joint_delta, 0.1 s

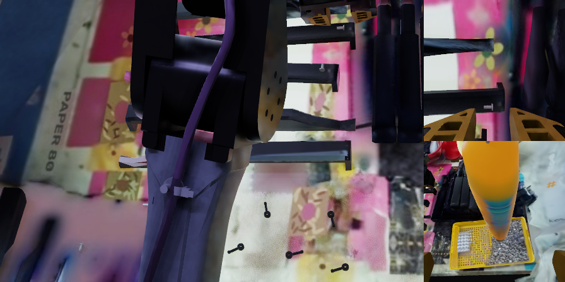R joints -41 40 64 -66 -33 -25, 191 -218 311, 83 0 -56, 0 -100 -1, 93. L joints -13 141 126 -64 1 -16, 509 52 53, 18 -5 -98, 5 -100 6, 23. Camera -109 2 714, 55 22 -81, 12 -98 -18

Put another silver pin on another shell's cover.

L531380386473502532501
